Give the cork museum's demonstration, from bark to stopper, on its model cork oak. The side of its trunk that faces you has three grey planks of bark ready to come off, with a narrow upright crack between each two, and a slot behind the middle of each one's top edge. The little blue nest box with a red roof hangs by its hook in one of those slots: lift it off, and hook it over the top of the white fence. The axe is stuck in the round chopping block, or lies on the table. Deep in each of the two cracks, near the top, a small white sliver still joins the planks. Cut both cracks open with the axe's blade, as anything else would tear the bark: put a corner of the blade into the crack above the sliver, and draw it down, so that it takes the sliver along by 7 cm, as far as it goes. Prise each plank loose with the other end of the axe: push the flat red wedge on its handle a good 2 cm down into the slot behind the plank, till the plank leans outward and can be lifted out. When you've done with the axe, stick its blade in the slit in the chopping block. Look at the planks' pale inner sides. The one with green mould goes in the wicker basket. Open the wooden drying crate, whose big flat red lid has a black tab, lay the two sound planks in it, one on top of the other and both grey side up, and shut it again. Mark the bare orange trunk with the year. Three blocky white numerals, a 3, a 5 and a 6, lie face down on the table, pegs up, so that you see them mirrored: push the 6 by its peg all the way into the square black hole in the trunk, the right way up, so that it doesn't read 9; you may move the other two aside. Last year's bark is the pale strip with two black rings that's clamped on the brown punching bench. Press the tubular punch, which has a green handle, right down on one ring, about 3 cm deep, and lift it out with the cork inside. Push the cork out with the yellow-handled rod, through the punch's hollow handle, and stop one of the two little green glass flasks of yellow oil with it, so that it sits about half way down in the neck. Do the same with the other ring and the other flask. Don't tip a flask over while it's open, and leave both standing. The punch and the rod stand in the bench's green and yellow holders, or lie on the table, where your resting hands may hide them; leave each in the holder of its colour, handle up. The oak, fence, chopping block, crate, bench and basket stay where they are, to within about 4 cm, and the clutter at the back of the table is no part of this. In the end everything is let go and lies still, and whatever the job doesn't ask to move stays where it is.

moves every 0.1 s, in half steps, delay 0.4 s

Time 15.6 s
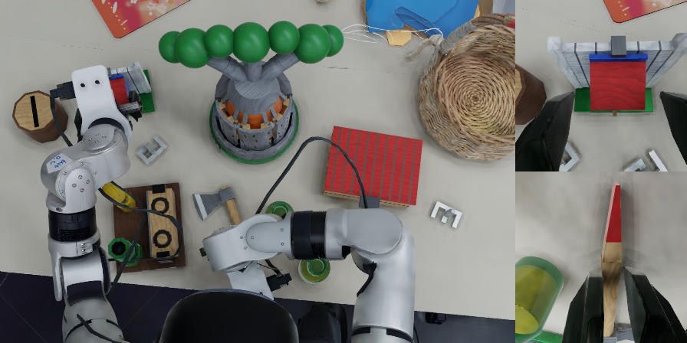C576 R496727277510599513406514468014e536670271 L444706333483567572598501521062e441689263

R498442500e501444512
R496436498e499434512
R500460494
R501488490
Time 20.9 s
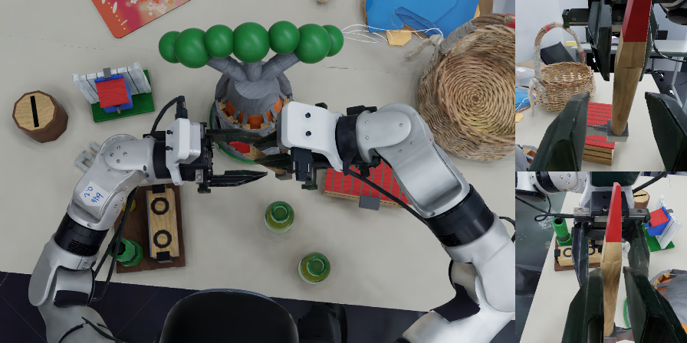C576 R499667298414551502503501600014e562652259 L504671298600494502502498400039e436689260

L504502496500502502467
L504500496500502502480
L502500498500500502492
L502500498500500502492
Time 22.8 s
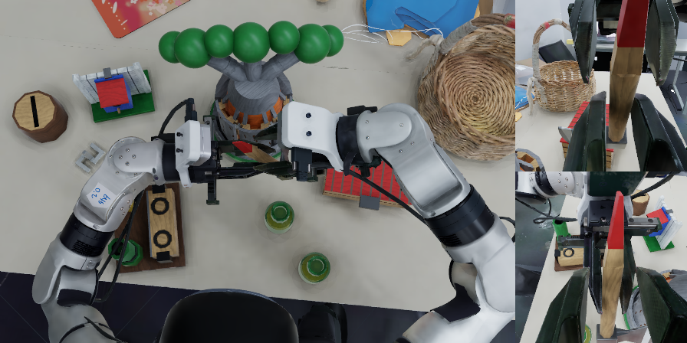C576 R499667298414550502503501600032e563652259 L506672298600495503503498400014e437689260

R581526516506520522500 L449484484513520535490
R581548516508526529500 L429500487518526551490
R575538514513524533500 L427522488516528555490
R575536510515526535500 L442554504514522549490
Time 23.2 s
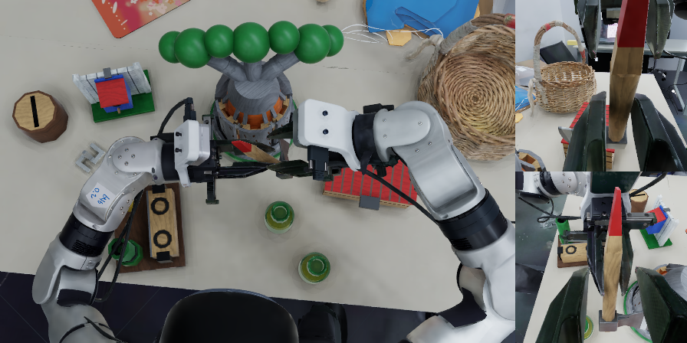C576 R505664297413550503505501600032e565652256 L506671298600496502502500400014e436688261

R577536510517530535500 L457568517509514541490
R573532506516532531500 L479550518504508524490
R565526505516530527500 L489528511501502512490
R540510503511518517500 L494510504
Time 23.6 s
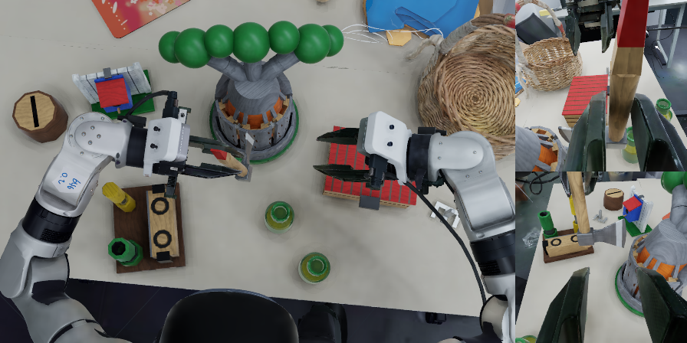C576 R518673299409538516518503598032e571657247 L496670295597520489487509401014e431678263

R520498502509508507500 L496504504e494490498
R504496502 L496504504e494490498
hold
hold
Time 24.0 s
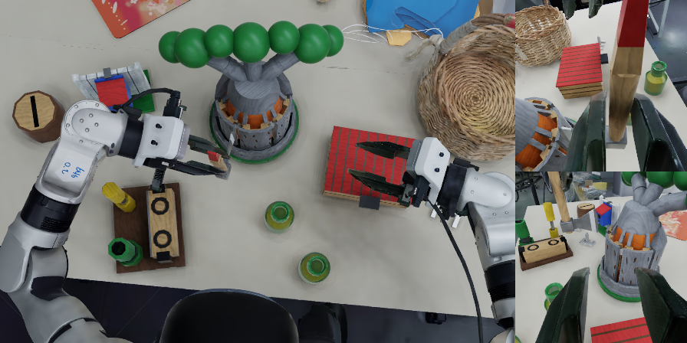C576 R532682300409518537538503593032e574663238 L491678297591536483477511403014e431675265

R502502498
hold
hold
hold
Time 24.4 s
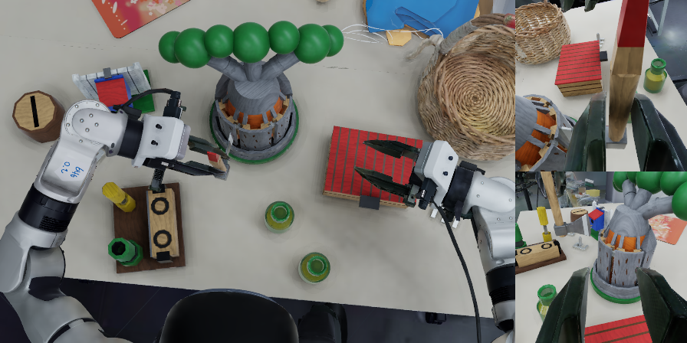C576 R534681301409515539540501592032e574664238 L491679297591537483477510403014e430674265

hold
hold
L502500504
L507502510502500500490
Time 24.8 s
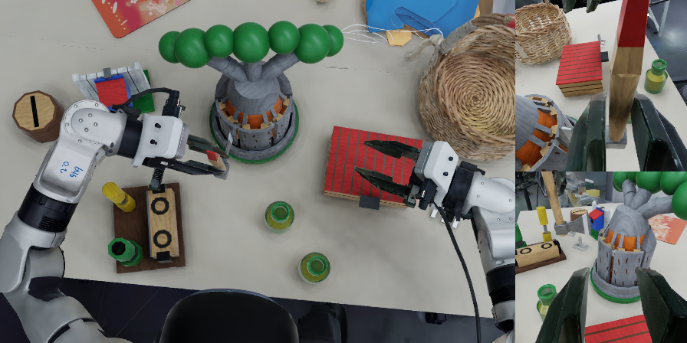C576 R534681301409515539540501592032e574664238 L491678297591537483478510403014e430674265

L507504512
L509506513
L507506515
L507506514
L505506514e502488506
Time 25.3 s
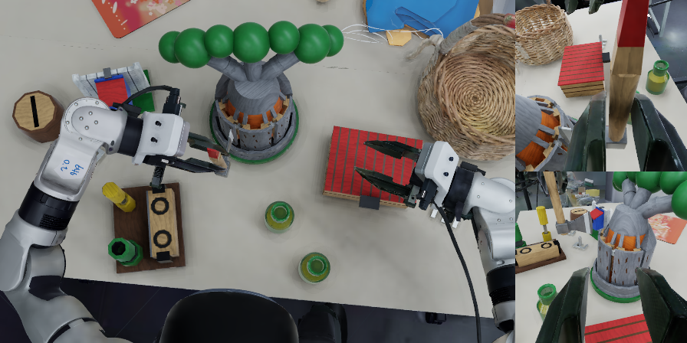C576 R534681301409515539540501592032e574664238 L491678298592537483478511403014e431674265

L505506514e503486508
L505504512
L504504506
L504502500
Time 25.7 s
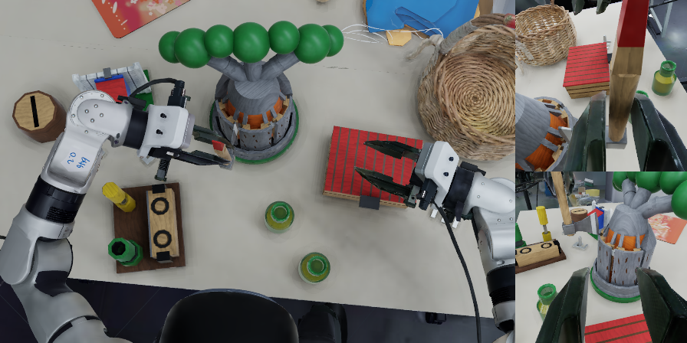C576 R534681301409515539540501592032e574664238 L493678300592537484478511403014e433674267

hold
hold
hold
L502510498500498498490
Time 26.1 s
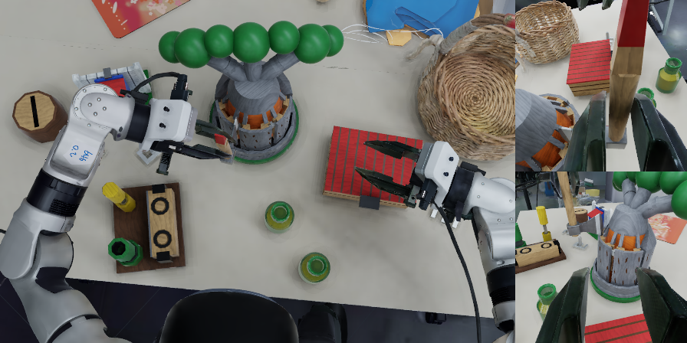C576 R534681301409515539540501592032e574664238 L493679302591538484479511403014e433672268

L502522498500494498490
L500540498
L498550500
L498560500
L498564502
L498552500
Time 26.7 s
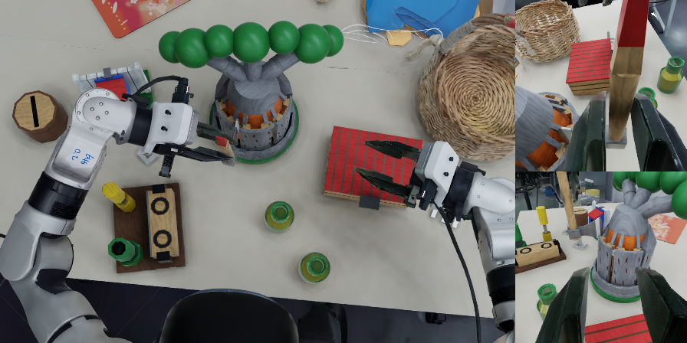C576 R534681301409515539540501592032e574664238 L493681302592536486480511403014e433674267

L498544500
L498540500
L496540500
L496532500e498502496
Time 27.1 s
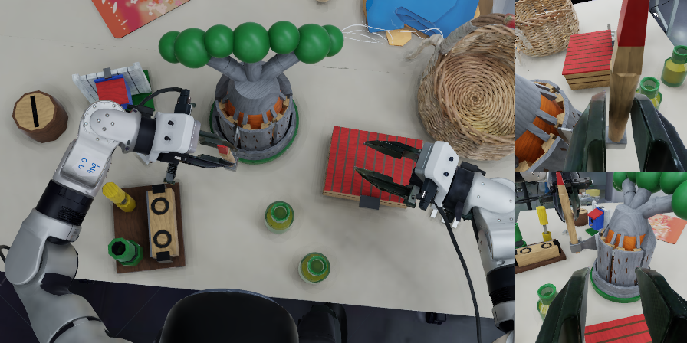C576 R534681301409515539540501592032e574664238 L494689302593535486481512403014e433678266

L496528498e496498496
L496526498
L498524498
L498524498
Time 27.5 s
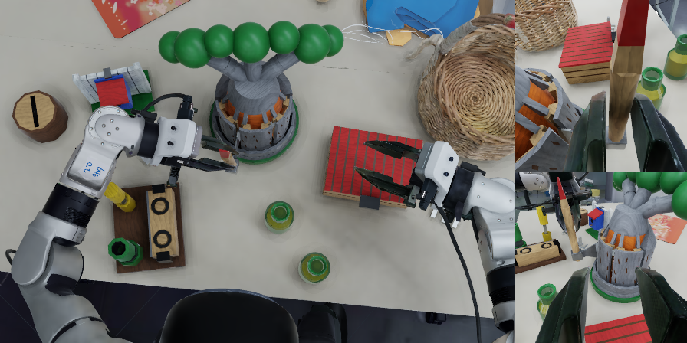C576 R534681301409515539540501592032e574664238 L494694302593535486481512403014e434680266

L498524498
L498520496
L498516496
L496516496
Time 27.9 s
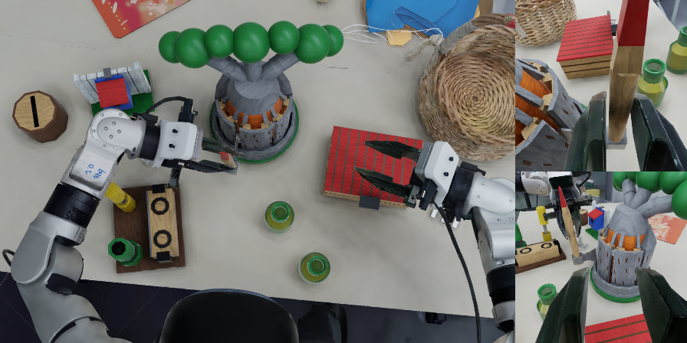C576 R534681301409515539540501592032e574664238 L494697302592536487481513403014e434680266

L496516496
L496516496
L498514496
L498512496
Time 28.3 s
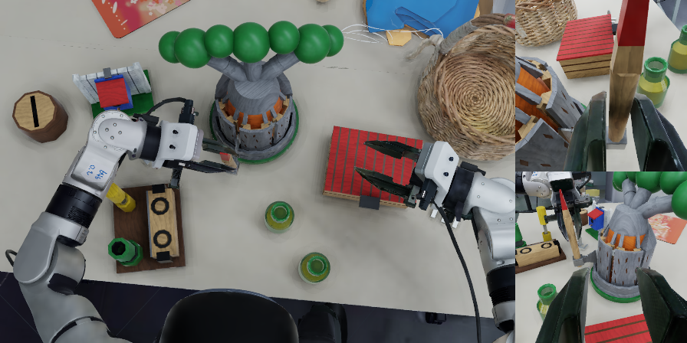C576 R534681301409515539540501592032e574664238 L494698303593535487481513403014e435680265

L498512496
L495502488
L493492483
L483476467
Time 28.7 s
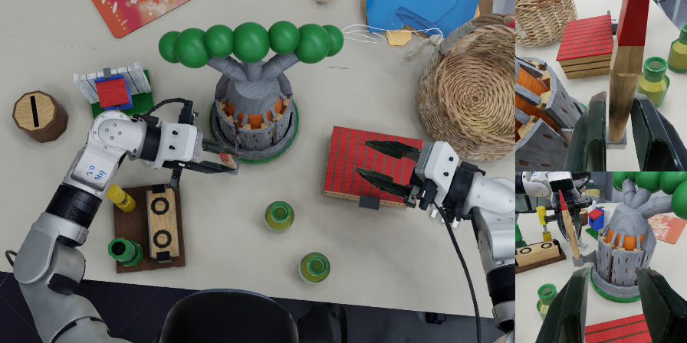C576 R534681301409515539540501592032e574664238 L494698302593535487481514403014e434680265

L481460457
L526440446496484496490
L574432438491470493490
L609432454490454495490
L617434477492444497490
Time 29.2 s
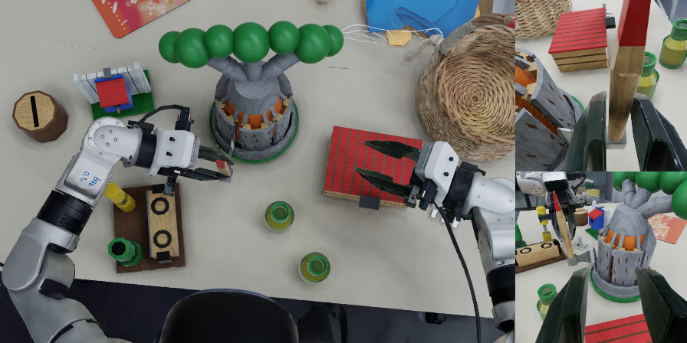C576 R534681301409515539540501592032e574664238 L491698299591539487482510402014e431679263

L608440520500430500490
L594448543504420502490
L561466562508422505490
L533478566509432507490
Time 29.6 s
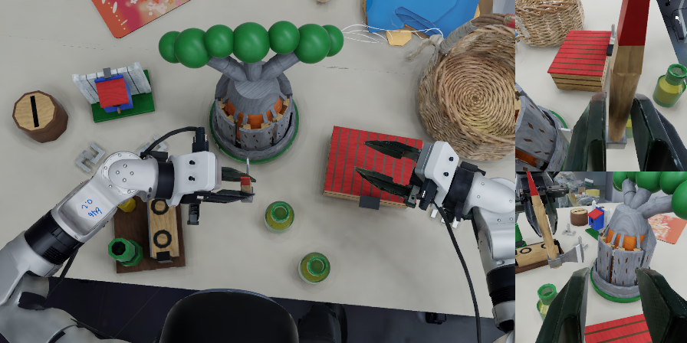C576 R534681301409515539540501592032e574664238 L503688292593537505503505400014e427676260

L506494552506456506490
L498496528502478502490
L497494510502492500490
L500492504
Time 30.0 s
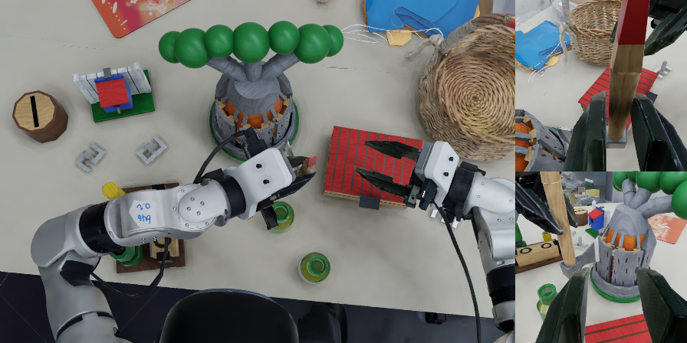C576 R534681301409515539540501592032e574664238 L519679297584536540540508409014e441678271

L502490502
L502488502
L502490502
L502492502
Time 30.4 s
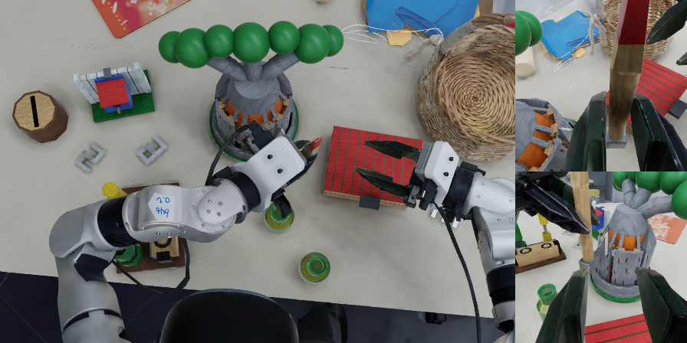C576 R534681301409515539540501592032e574664238 L520680304573539557557512419014e446678273

L502494502
L502496500
hold
hold
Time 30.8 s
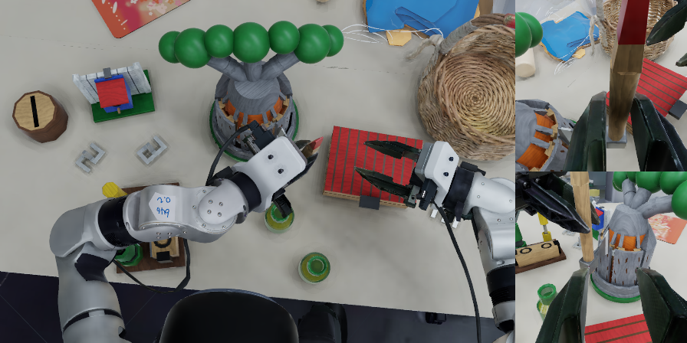C576 R534681301409515539540501592032e574664238 L520680304573538557557512419014e446677273

hold
hold
L496500504500504500490
L493500509500506498490
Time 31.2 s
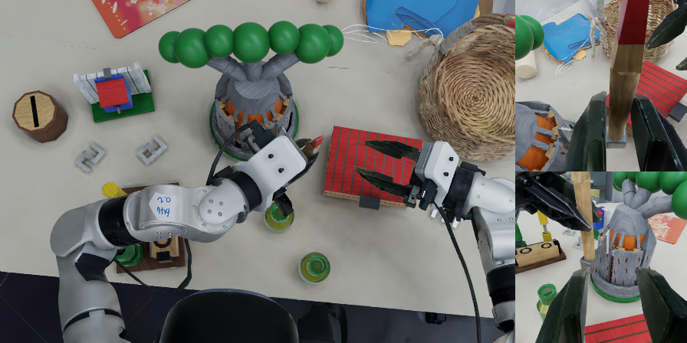C576 R534681301409515539540501592032e574664238 L520679304573537557557512419014e446677273

L491502509
L489502517
L489504515
L489504515
L489502517
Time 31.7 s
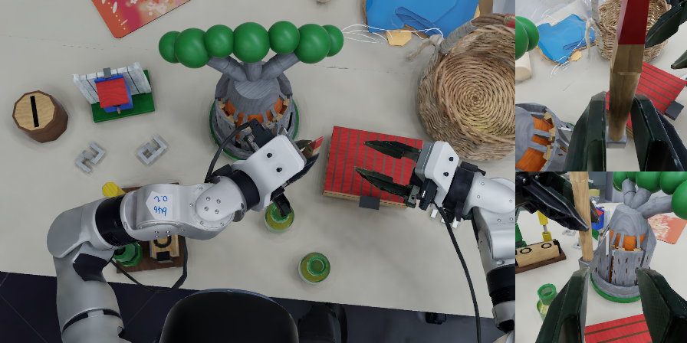C576 R534681301409515539540501592032e574664238 L520679304575537554555511417014e445677273

L489502517
L489504517
L491502511
L494502506
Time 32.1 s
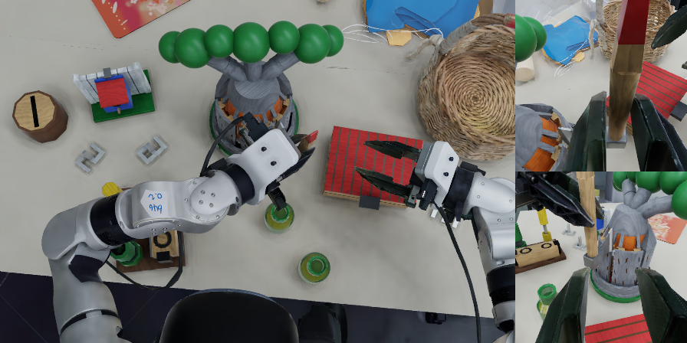C576 R534681301409515539540501592032e574664238 L519679305576537554554510417014e444677273

L494502506
L496502504
L496502504
L496502504
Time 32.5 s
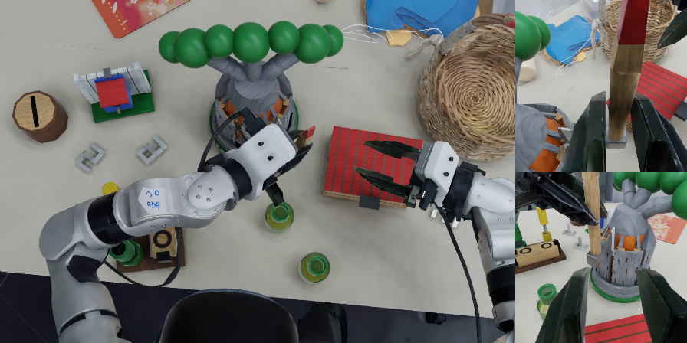C576 R534681301409515539540501592032e574664238 L518679307576537554555510417014e443676273

L496502504
hold
hold
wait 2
L500512500
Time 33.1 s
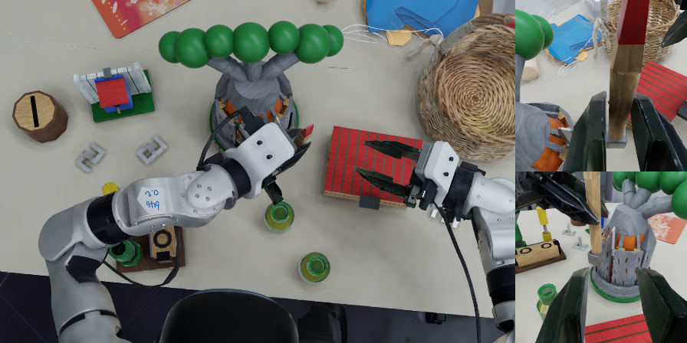C576 R534681301409515539540501592032e574664238 L518679307575537555555511417014e443677272

L500524500
L502540500
L504550496
L504562494
L504558494
L504544494
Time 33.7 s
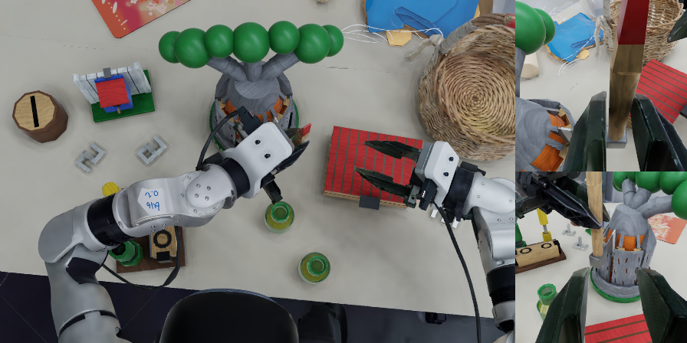C576 R534681301409515539540501592032e574664238 L517680308575537556556510418014e443678272

L504538496
L504534496
L504532496
L504526496
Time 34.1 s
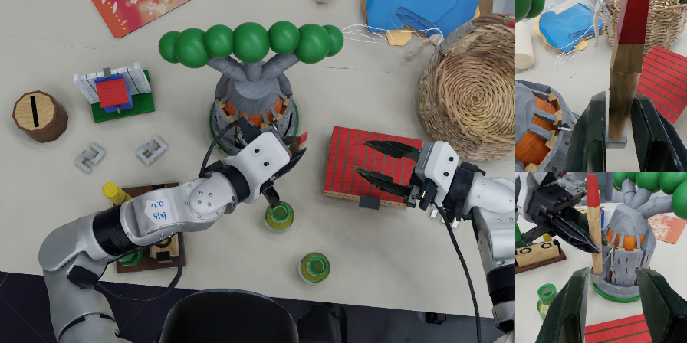C576 R534681301409515539540501592032e574664238 L517690308574536556557510418014e441683268

L506522494
L506522494
L504524494
L504524494
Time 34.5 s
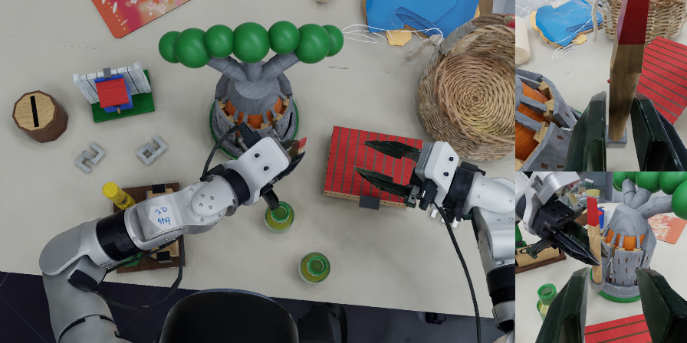C576 R534681301409515539540501592032e574664238 L517695308575536556556511418014e441685267

L504522494
L503518492
L501516492
L501516492
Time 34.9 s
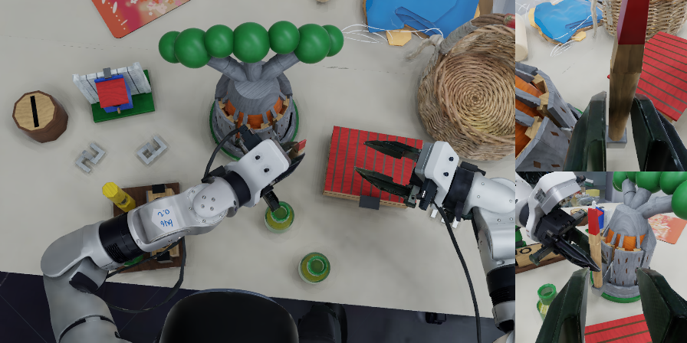C576 R534681301409515539540501592032e574664238 L517697309574536556556511418014e441686266

L501516492
L501516492
L501514492
L501514492
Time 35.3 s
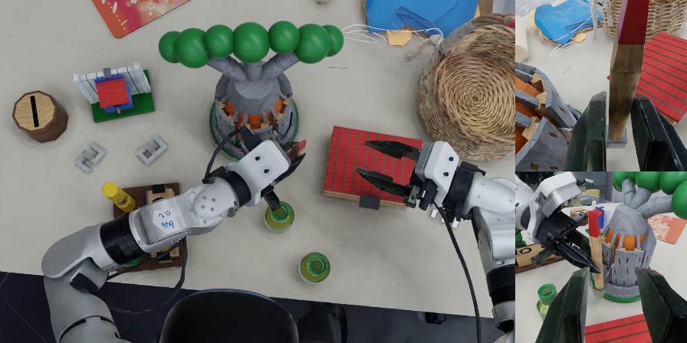C576 R534681301409515539540501592032e574664238 L517698309575534557556511418014e441687265

L499514492
L505504486496502504490
L510494477494502504490
L517478465494502504490
L526460452496504500490
